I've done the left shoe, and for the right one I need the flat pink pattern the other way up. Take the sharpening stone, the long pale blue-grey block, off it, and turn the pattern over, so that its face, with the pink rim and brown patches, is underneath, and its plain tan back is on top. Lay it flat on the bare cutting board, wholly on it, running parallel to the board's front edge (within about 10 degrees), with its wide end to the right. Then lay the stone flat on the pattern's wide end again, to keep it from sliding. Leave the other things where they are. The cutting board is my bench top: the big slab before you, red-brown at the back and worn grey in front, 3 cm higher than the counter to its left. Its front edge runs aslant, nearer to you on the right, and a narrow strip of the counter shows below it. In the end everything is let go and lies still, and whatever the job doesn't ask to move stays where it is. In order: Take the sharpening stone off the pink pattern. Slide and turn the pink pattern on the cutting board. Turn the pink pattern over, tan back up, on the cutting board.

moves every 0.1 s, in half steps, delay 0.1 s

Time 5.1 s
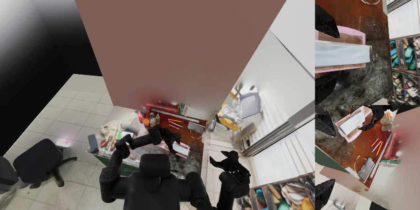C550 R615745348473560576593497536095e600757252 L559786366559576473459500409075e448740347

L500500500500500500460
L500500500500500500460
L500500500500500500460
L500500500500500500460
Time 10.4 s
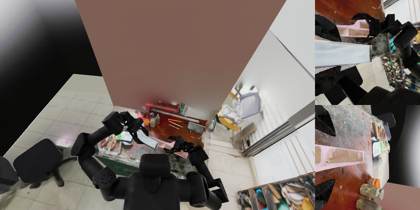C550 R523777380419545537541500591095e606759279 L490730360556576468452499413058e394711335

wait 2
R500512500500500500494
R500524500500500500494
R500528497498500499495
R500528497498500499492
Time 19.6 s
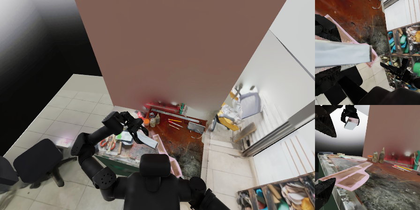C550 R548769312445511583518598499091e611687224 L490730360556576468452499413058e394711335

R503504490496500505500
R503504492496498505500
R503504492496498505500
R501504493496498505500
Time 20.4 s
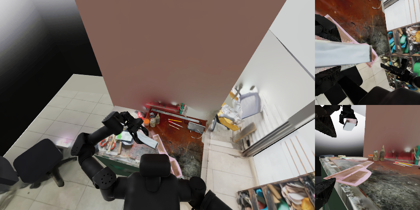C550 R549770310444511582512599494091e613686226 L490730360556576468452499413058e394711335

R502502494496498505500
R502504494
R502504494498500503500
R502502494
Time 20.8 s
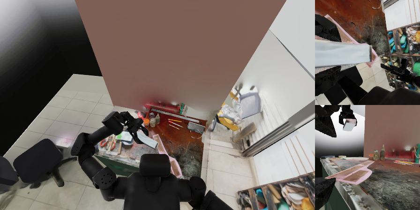C550 R550770309444511582509599493091e613686227 L490730360556576468452499413058e394711335

R501502493499500504500
R502502494499498504500
R501502496
hold
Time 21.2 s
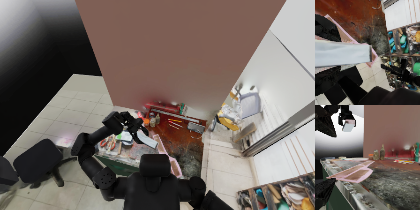C550 R550770308444511582507599492091e614686228 L490730360556576468452499413058e394711335

hold
hold
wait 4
R500512500500500503460
R498524499502502504460
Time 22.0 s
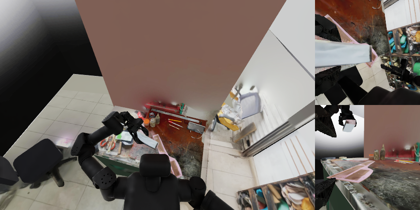C550 R550770308443511582507599492091e614686228 L490730360556576468452499413058e394711335

R499528502505502504460
R498528503506500502468
R498528503506500502483
R498528503505502504491
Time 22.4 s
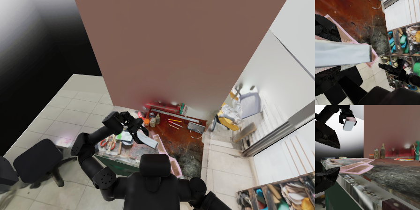C550 R550776307444508582504600493047e614694227 L490730360556576468452499413058e394711335

R498528503505502504500
R499528504505502504500
R495526509505502504480
R492522517505502504480
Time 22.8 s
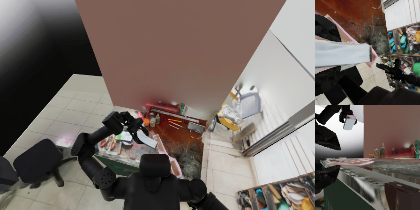C550 R549783307444504583501600496036e613703225 L490730360556576468452499413058e394711335

R491522518506502502485
R493516515504502501495
R491506518
R484500523
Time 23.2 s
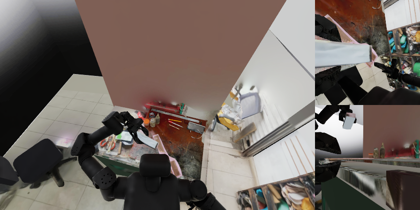C550 R548786309444501583500600499019e611710225 L490730360556576468452499413058e394711335

R482496526
R483496528
R483496528
R483496528
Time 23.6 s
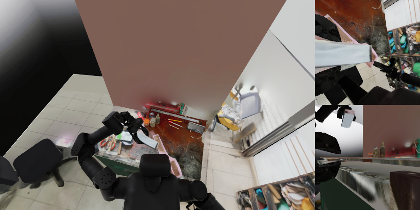C550 R544787314444501583500600499019e610713225 L490730360556576468452499413058e394711335

R488496519
R495496509502500501480
R499498504502500501480
R500498503500500500488
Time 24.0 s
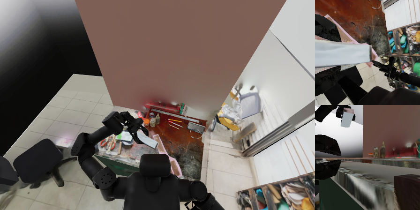C550 R543787317444501583500600499007e610715225 L490730360556576468452499413058e394711335

hold
hold
hold
R499486502
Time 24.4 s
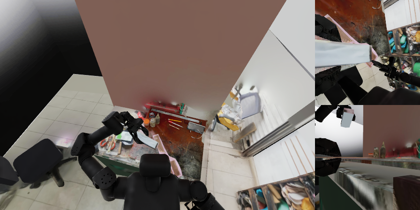C550 R543786317444501583500600499002e610714225 L490730360556576468452499413058e394711335

R499472502
R502442501
R503420500
R500448497e502452494
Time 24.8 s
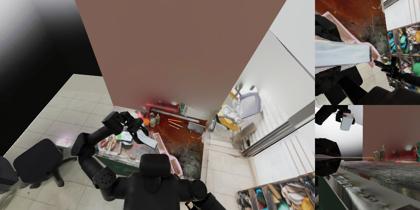C550 R543778318444500583500600500002e612709225 L490730360556576468452499413058e394711335

R499488494e493484492
hold
hold
hold
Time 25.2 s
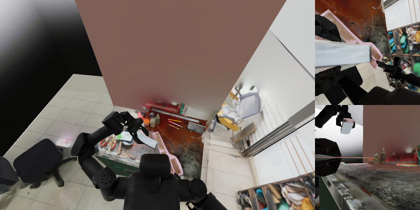C550 R543774317444501583500600499002e612704225 L490730360556576468452499413058e394711335

R503498502503500492498
R505496507508500483498
R510494513511502473498
R512492514512500466498
R513488516513500464498
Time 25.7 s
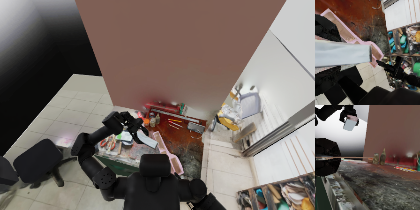C550 R544774319444505582515599505002e610702223 L490730360556576468452499413058e394711335

R514488514514500466498
R514488514514498466498
R513490516514498466498
R513488516514496466498
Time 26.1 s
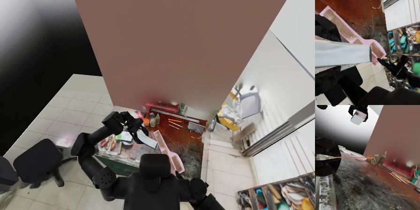C550 R546772321444511582540590515002e607698220 L490730360556576468452499413058e394711335

R513488516514496466498
R513488516514496466498e477488484
R513490516516496467498e475492483
R515490517517496465498
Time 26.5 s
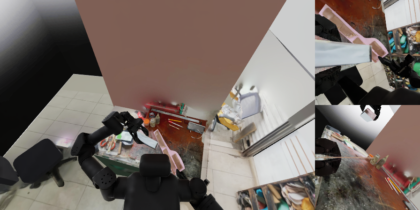C550 R547771323444516581559577525002e605696218 L490730360556576468452499413058e394711335

R515490517517496465498
R513488516518494468498
R513490516518494468498
R513490516519494466498
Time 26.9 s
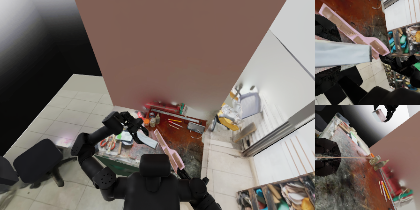C550 R550769326445521581576553538002e601695216 L490730360556576468452499413058e394711335

R514490518520492468498
R514492518520492468498
R514494518520492468498
R515494517519492469498
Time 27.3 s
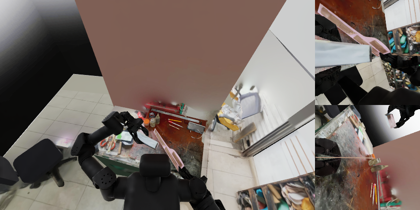C550 R552769329445524580583527549002e600697215 L490730360556576468452499413058e394711335

R515494517522490469498
R515496517524490470498
R515498517524490470498
R515498517524490470498
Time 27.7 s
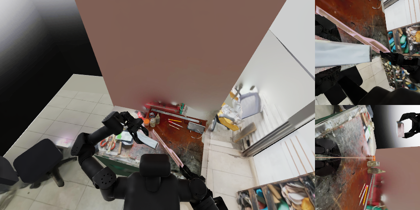C550 R554768331444525579582500558002e599701214 L490730360556576468452499413058e394711335

R514498518522490472498e488536496
R514498518524490473498e490540497
R514498518527488473498
R515502517527488473498
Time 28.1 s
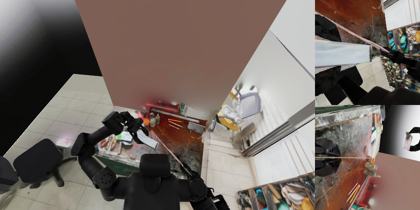C550 R556769334442524578573474563002e597707214 L490730360556576468452499413058e394711335

R514502518525488474498
R512502517525488474498
R512500517527486473498
R512502517527486475498
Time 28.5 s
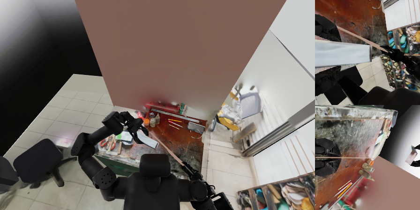C550 R558770336440522577562452562002e598714216 L490730360556576468452499413058e394711335

R511502519529484477498
R511504519529484477498
R512504520529484477498
R514504518527484478498
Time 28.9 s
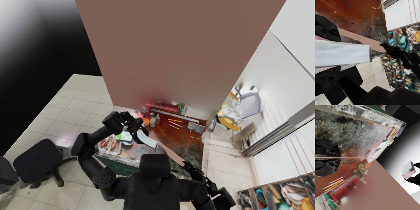C550 R561772339434519573541428556002e600724221 L490730360556576468452499413058e394711335

R514502518529484480498
R511504519530484481498
R512504520530484481498
R514502521530482481498
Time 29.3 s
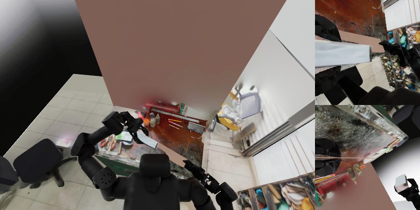C550 R562774341429516569525415546002e603733227 L490730360556576468452499413058e394711335

R514502521530482481498
R514502521532482482498
R513500523532482485498
R514498524533482488498
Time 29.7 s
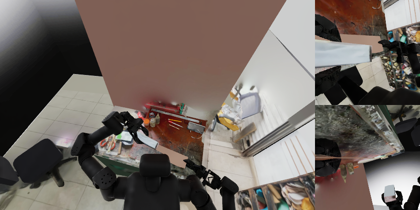C550 R564777343421513560504404526002e604744238 L490730360556576468452499413058e394711335

R513496523533482488498
R511492524529486490498e503530554
R509490525525490491498e511512537
R501494508512492491514
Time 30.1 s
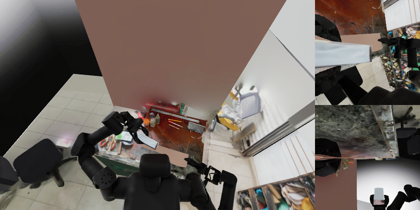C550 R566777346415508553495400508002e603753249 L490730360556576468452499413058e394711335

R496492505502496494510
R498500503491508485516e525452459
R496506502485520478510e521432425
R490516484477520477515
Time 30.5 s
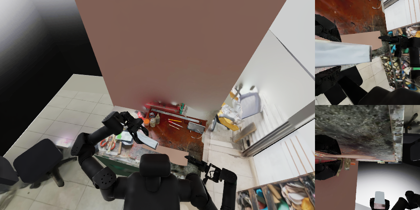C550 R567776350417513554488401504012e606750249 L490730360556576468452499413058e394711335

R487512484477520477511
R491506493479522478514
R491504493478524480509
R492504497478524480513
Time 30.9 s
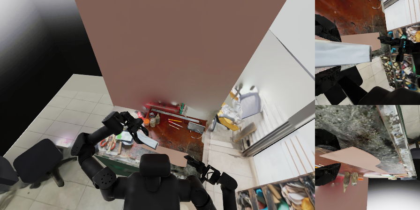C550 R567779349434539564471408526030e604739233 L490730360556576468452499413058e394711335

R491500498478522483509
R493500499478522483512
R492500501477522484509
R494500501477522487506
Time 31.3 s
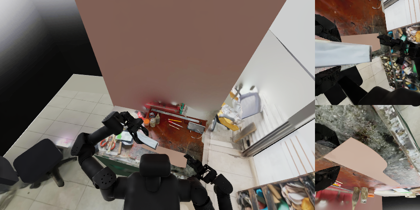C550 R568780350451557566465418545041e600735226 L490730360556576468452499413058e394711335

R497502500477522487500
R500504500474522487500
R500500500476522489500
R505492497489510494500
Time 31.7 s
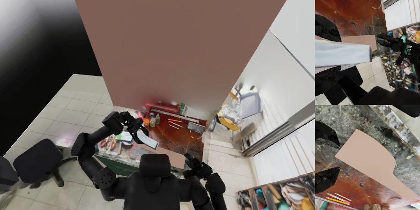C550 R570783349473576559468435569047e598737226 L490730360556576468452499413058e394711335

R509486492
R515496491
R532476482e488488483
R549446470e489476476
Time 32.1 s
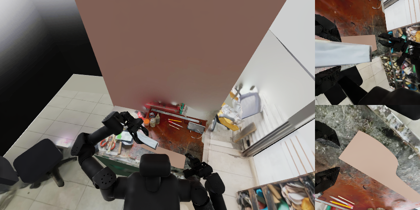C550 R572780348474578558469437571047e598736226 L490730360556576468452499413058e394711335

R570434466
R573432463
R573432463
R571432465
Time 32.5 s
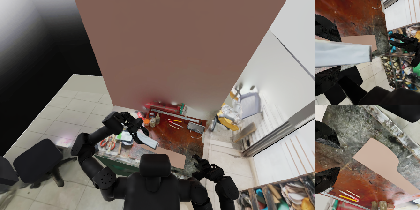C550 R583766341473577558469437571047e597730221 L490730360556576468452499413058e394711335

R546460480
R519488495
hold
hold
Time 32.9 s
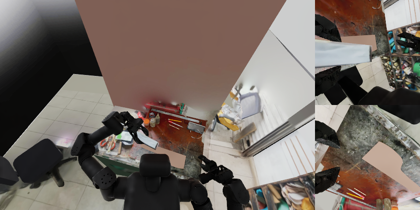C550 R591759337475578558469437571047e597726220 L490730360556576468452499413058e394711335

hold
L508508499
L518516496
L523520493
L523520493500498500490
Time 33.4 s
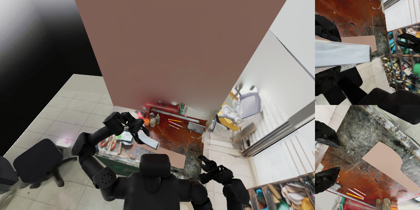C550 R591759337475578558469437571047e597726220 L492731360556576469452500412058e395712335

L523522493e503496502
L523522493e503496505
L519520495
L517514495
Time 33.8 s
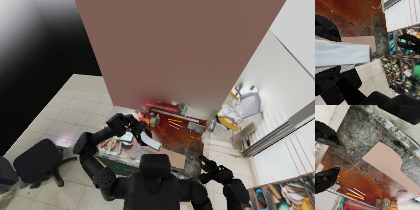C550 R591759337475578558469437571047e597726220 L496735359557576470453500412058e396712336

L517514495500498500490
L521518496
L523520493
L525522491
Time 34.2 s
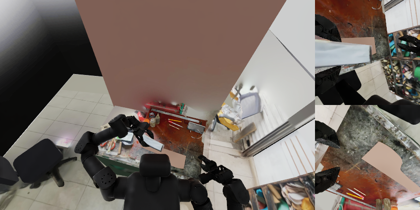C550 R591759337475578558469437571047e597726220 L501738358557577471454500411058e398713338

L523522493499498502490
L523520493
L523520493
L518516494
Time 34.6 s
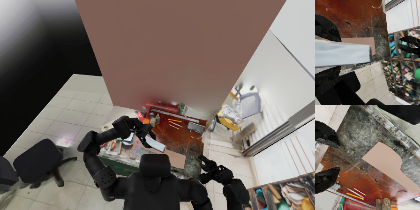C550 R591759337475578558469437571047e597726220 L505742358557577471455500410058e401715340

L518516494498500499490
L521518496
L523522493500498500490
L523522493
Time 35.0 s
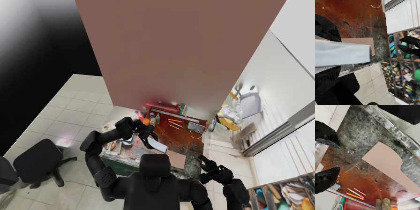C550 R591759337475578558469437571047e597726220 L509745357558576472456500410058e403717341

L523520490
L523520493
L523520493498498499490
L518516494
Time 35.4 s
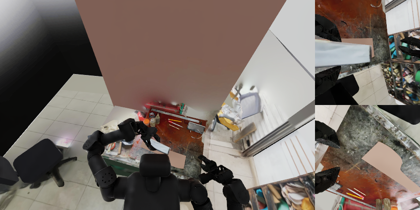C550 R591759337475578558469437571047e597726220 L514749356558577473457500410058e406720343

L517514491
L521518493
L523520493499500502490
L525520494
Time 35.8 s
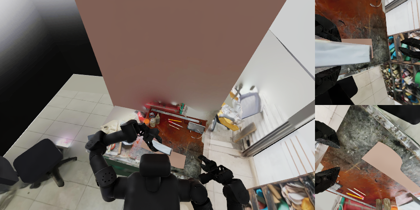C550 R591759337475578558469437571047e597726220 L517752355559576473458500409058e409722344

L525520494500498500490
L523522493
L523520490
L518514494
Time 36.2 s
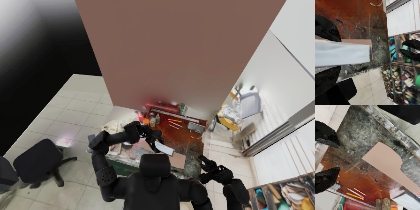C550 R591759337475578558469437571047e597726220 L522756355559576474460500409058e413724345

L518516496
L521518496500498500490
L525520491
L525520491
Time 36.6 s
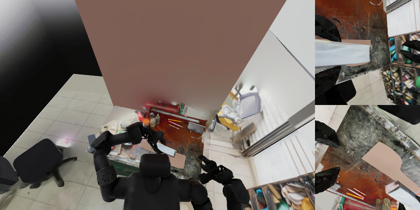C550 R591759337475578558469437571047e597726220 L525759355559577474460500408058e415726346

L523520493500498500490
L523520493
L525520491
L518516494
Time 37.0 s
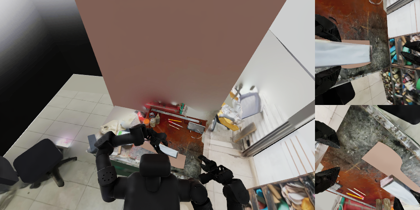C550 R591759337475578558469437571047e597726220 L531763354559577476462500408058e419729346

L518516494498498499490
L522516495
L525520491
L523520493
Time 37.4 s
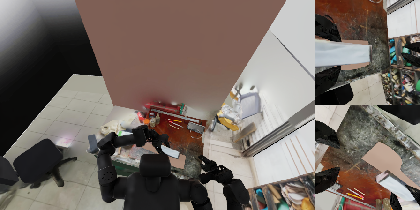C550 R591759337475578558469437571047e597726220 L534766353560576476463500407058e422731347

L525520491500498500490
L525518491
L523518490
L518516494
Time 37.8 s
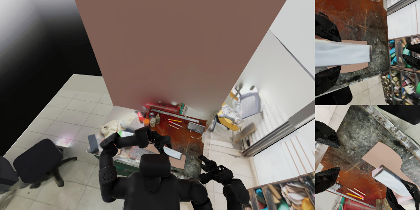C550 R591759337475578558469437571047e597726220 L539770352560576477464500407058e426734347

L517514495
L518512494
L518512494500498500490
L515510494
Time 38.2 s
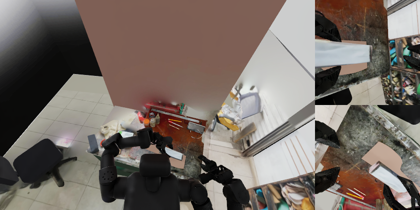C550 R591759337475578558469437571047e597726220 L542773352560576477465500406058e429735347

L515510494
L514510496
L512508494
L511506496
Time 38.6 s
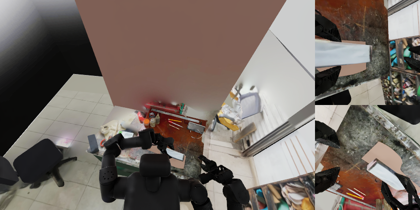C550 R591759337475578558469437571047e597726220 L544775351560577478465500406058e431736347

L511506496
L509506495
L509506495
L509506495
